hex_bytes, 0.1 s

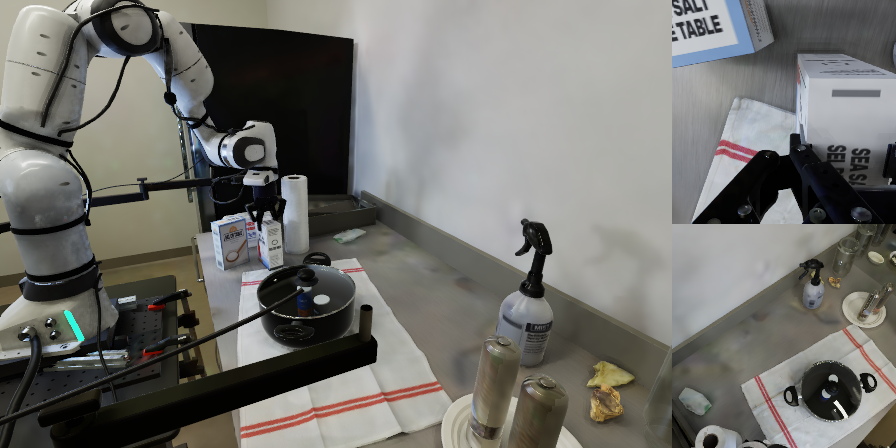R -228 425 1056, 0 100 0, 83 0 56, 45. Camera 564, 0 36 93, 100 0 0

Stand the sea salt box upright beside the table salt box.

7FF8007FA800800800F1C
